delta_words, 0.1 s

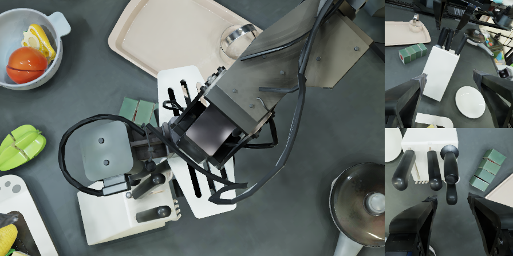R -14 593 94, -25 97 -5, -24 -1 97, 40. L -176 546 -5, 80 35 48, 58 -26 -77, 62. Camera 738, 0 98 22, 100 0 0

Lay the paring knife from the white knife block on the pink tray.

R left 3 down 6 near 2 tipaway 0 close 40 L right 0 open 1
